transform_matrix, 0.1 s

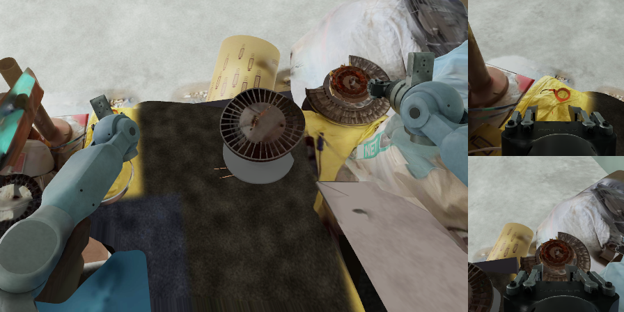R 672 -421 287, 71 -12 -70, -17 -98 0, 35. L 824 257 56, 64 23 -74, 33 -94 -1, 49. Camera 110 14 1106, 46 -8 -88, -16 -99 0
right matrix: 0.686 -0.173 0.706 0.672 -0.123 -0.985 -0.122 -0.421 0.717 -0.003 -0.697 0.287; gripper: 0.035
left matrix: 0.699 0.328 0.636 0.824 0.238 -0.945 0.226 0.257 0.675 -0.007 -0.738 0.056; gripper: 0.049

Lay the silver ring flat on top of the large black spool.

right matrix: 0.686 -0.173 0.707 0.672 -0.123 -0.985 -0.122 -0.421 0.717 -0.003 -0.697 0.287; gripper: 0.036
left matrix: 0.721 0.239 0.650 0.800 0.171 -0.971 0.167 0.251 0.671 -0.009 -0.741 0.087; gripper: 0.050
